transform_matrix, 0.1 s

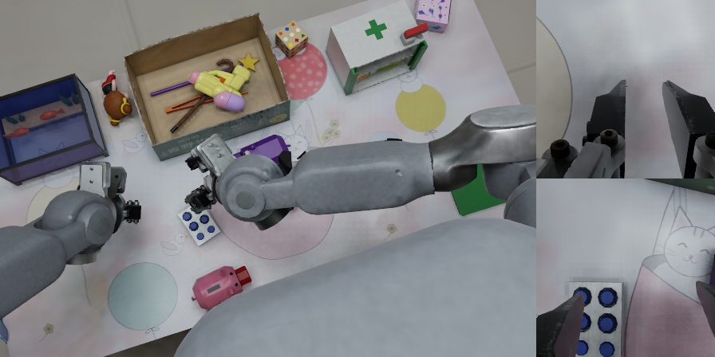R 365 69 112, 30 24 -92, 39 -91 -11, 67. L 380 227 78, 25 -10 -96, -34 -94 0, 22. Camera 99 33 1221, 21 -7 -97, -31 -95 0
right matrix: 0.870 0.393 0.299 0.365 0.330 -0.913 0.239 0.069 0.367 -0.109 -0.924 0.112; gripper: 0.067
left matrix: 0.906 -0.342 0.250 0.380 -0.328 -0.940 -0.095 0.227 0.268 0.004 -0.964 0.078; gripper: 0.022

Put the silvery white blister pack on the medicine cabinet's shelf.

right matrix: 0.866 0.363 0.345 0.321 0.306 -0.929 0.209 0.083 0.396 -0.076 -0.915 0.101
left matrix: 0.906 -0.341 0.250 0.379 -0.328 -0.940 -0.095 0.227 0.268 0.004 -0.963 0.078
